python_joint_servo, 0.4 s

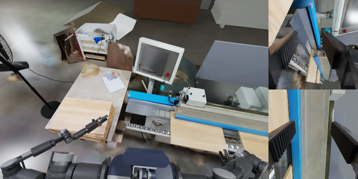R joints -55 35 -70 -86 -71 127 75, 280 -678 170, 99 11 4, -4 0 100, 58. L joints 71 23 -33 -107 128 9 91, 466 314 206, 74 -62 -26, 16 -21 96, 40. Camera -54 42 1288, 63 3 -78, 8 -100 2
right.servo_j([-0.966, 0.616, -1.219, -1.504, -1.233, 2.210, 1.308])
right.gripper.move(0.058)
left.servo_j([1.240, 0.408, -0.580, -1.869, 2.230, 0.162, 1.581])
left.gripper.move(0.040)

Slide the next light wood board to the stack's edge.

right.servo_j([-0.978, 0.621, -1.215, -1.495, -1.231, 2.210, 1.310])
right.gripper.move(0.060)
left.servo_j([1.168, 0.350, -0.499, -1.865, 2.287, 0.188, 1.464])
left.gripper.move(0.041)
